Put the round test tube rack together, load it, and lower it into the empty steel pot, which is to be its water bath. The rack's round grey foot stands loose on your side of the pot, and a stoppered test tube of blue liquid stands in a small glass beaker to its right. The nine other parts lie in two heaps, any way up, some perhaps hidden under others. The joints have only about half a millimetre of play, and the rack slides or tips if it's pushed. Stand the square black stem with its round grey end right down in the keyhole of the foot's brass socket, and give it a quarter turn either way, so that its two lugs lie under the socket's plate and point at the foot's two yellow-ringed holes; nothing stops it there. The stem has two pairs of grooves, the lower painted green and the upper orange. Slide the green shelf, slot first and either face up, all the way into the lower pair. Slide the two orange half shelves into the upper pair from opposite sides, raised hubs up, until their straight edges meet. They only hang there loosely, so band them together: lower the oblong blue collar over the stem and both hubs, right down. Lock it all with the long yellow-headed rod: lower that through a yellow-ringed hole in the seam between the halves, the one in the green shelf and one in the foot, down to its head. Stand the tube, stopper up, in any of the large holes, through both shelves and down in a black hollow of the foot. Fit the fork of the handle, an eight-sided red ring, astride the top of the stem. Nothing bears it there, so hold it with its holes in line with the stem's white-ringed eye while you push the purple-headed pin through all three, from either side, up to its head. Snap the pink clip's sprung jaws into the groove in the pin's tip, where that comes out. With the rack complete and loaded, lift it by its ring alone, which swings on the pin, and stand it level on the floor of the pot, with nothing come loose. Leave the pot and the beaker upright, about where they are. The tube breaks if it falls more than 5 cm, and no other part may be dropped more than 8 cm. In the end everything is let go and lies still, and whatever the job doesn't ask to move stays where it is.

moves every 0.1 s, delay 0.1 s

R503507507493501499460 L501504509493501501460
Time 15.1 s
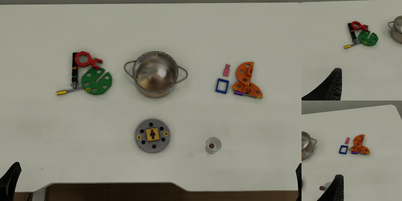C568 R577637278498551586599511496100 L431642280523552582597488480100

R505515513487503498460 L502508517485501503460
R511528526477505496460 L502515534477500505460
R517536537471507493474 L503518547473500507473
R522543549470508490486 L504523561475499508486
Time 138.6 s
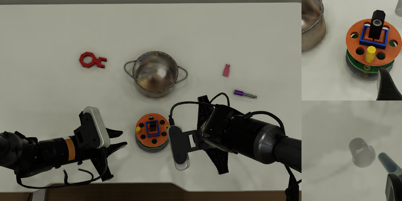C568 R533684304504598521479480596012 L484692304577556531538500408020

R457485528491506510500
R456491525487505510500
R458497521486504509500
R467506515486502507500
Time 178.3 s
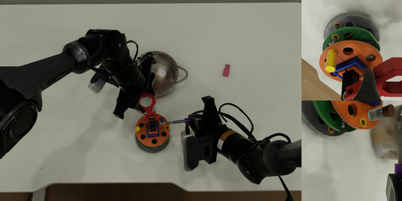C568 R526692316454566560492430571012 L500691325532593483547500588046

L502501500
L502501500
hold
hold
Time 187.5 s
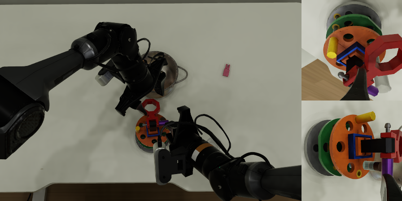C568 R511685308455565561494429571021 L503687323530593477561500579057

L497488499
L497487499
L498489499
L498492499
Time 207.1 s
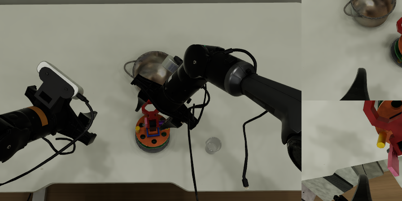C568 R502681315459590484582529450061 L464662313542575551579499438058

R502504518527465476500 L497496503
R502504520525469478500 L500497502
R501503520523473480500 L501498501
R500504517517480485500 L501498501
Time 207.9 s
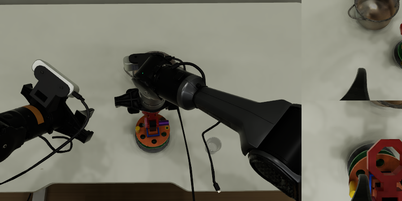C568 R503687324499599513600500510061 L463661314542574553579499439058

R497499502
R498497501
R499497500
R499497500
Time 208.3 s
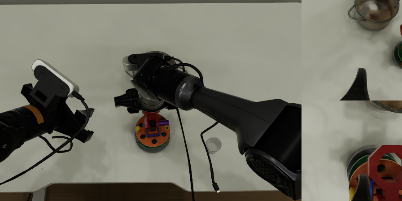C568 R503688325499599514600500510061 L463661314542574553579499439058

R499496500
R499497500
R499497500
R499497500
R499497500
R499497500
R500498500
R500498500
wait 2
R500504501
R500510502
R500517503
R501524503
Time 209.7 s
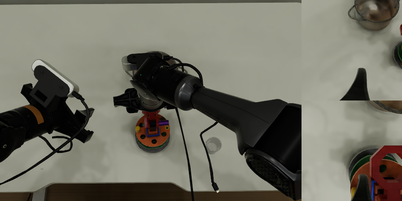C568 R502688325498599514599500510061 L463661314542574553579499439058

R502528503
R503528502
R503523502
R503520502
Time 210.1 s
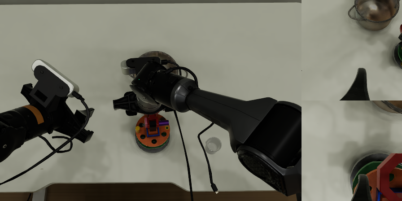C568 R501694326498599515599500511061 L463661314542574553579499439058

R504514502
R504511502
R505509501
R505508501
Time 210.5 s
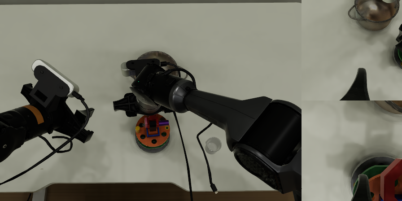C568 R501696326498599515599501511061 L463661314542574553579499439058

R504508501499502499495
R504508501499502499495
R504507500499501499495
R503504500500500499495
R501502500500500500495
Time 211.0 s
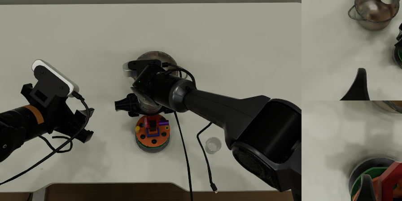C568 R502698326499599514600500510055 L463661314542574553579499439058

R500500500500500500495
R500500500500500500495
R500500500500500500495
R500500500500500500495
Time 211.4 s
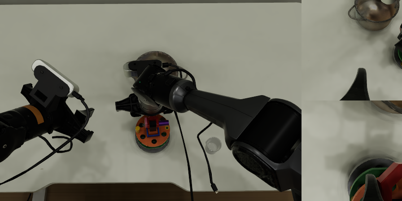C568 R502698326499599514599500510048 L463661314542574553579499439058

R500500500500500500495
R500500500500500500495
R500500500500500500495
R500500500500500500495
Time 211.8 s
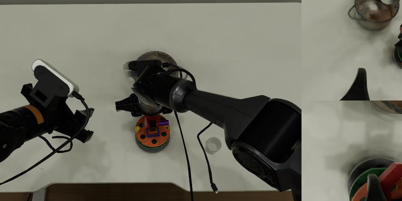C568 R502698326499599514599500510046 L463661314542574553579499439058

R500496500500500500509
R500493500
R500487499
R500482499
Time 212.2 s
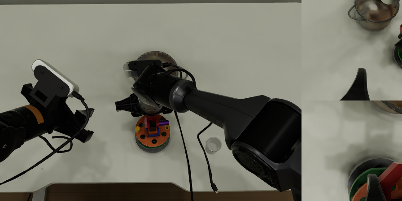C568 R502698326499599514599500510046 L463661314542574553579499439058

R499476497
R498470495
R498468493505500502500
R499469490508500502500
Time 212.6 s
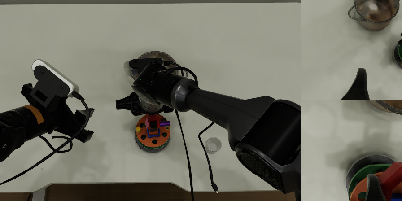C568 R503695326499599514600499509046 L463661314542574553579499439058

R500473488513500503500
R500478488517500503500
R501482489520500503500
R500485490521500503500
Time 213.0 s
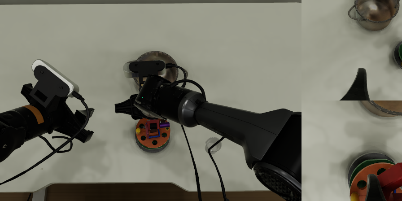C568 R503688323497596529600500509046 L463661314542574553579499439058

R499487490519500503500
R500488491515500503500
R500490492511500502500
R500491491508500502500
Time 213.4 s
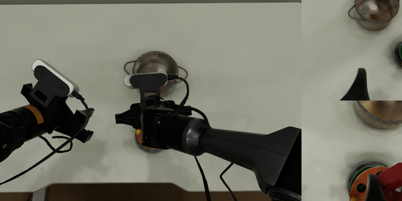C568 R503685321496588547600500509046 L463661314542574553579499439058

R500492491506500502500
R500493492504500501500
R500493495
R499494496
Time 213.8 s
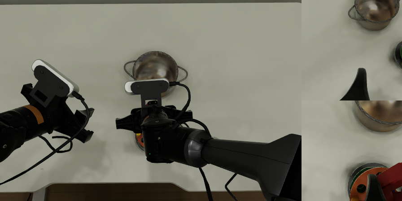C568 R503684319495585552600500509046 L463661314542574553579499439058

R500494496
R500494496
R500494496
R500495498
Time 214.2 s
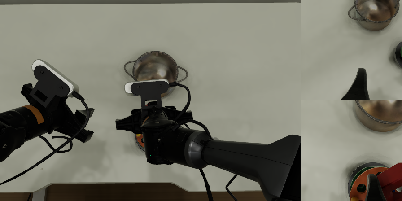C568 R503684319495585552600500510046 L463661314542574553579499439058

R500495499
R500496501
R499498501
R499500500
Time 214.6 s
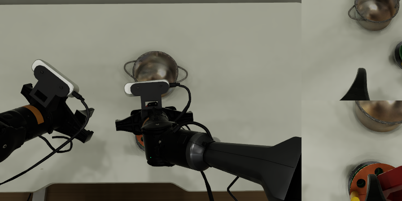C568 R503683318495585553600500510046 L463661314542574553579499439058

hold
hold
R500501500500500500490
hold
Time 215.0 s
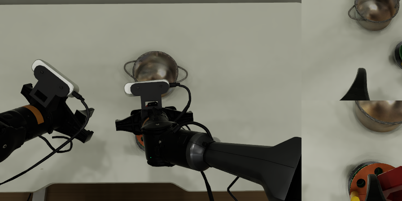C568 R503683318495585553600500510046 L463661314542574553579499439058

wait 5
R500496500
R500491500500499500490
R500482501500498500490
R500474501
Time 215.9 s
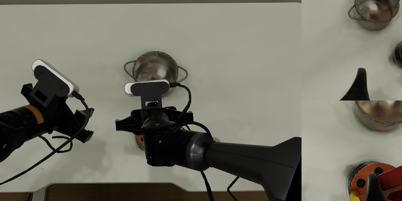C568 R503683318495585553600500510046 L463661314542574553579499439058

R500463502501497501490
R498451505502498502490
R494442507503498504490
R492440508504498505490
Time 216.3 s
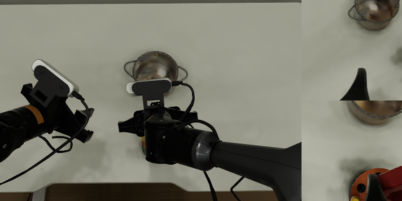C568 R505678316498587549599496510046 L463661314542574553579499439058

R492446508505498505490
R494452507505498505490
R495464506504498504490
R495473505504498504490
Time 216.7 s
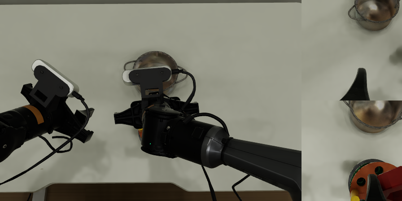C568 R505667317497587549599497510046 L463661314542574553579499439058

R494477506504498504490
R493478507504498505490
R493478508504498505490
R493478508505498505490
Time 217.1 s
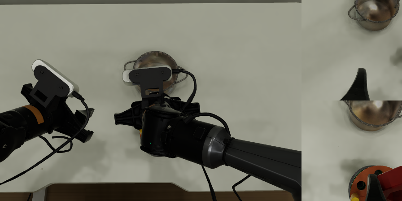C568 R505666316498587549599496511046 L463661314542574553579499439058

R495480507504499505490
R497487505503499503490
R498494504
R499498502
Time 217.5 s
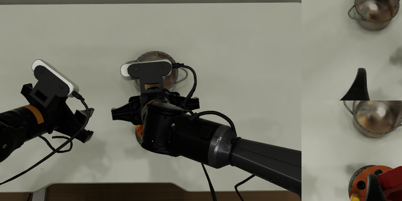C568 R503661317494586551599500512046 L463661314542574553579499439058

hold
hold
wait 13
R500500507
R500500513
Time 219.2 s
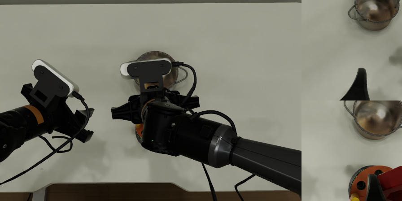C568 R503661318494585552599499512046 L463661314542574553579499439058

R500499521
R500501525
R500503531500500500490
R499503535
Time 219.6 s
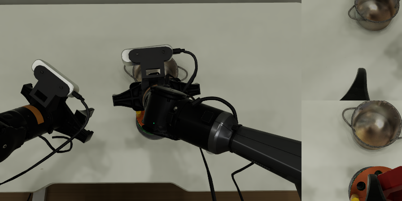C568 R504659325494585553599500512046 L463661314542574553579499439058

R499503539
R498502541
R498502542
R498503543
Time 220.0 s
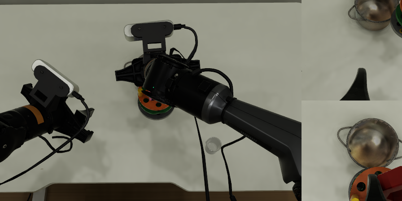C568 R505659339495585553599499511046 L463661314542574553579499439058

R498503541
R498504540
R498504534
R498504530
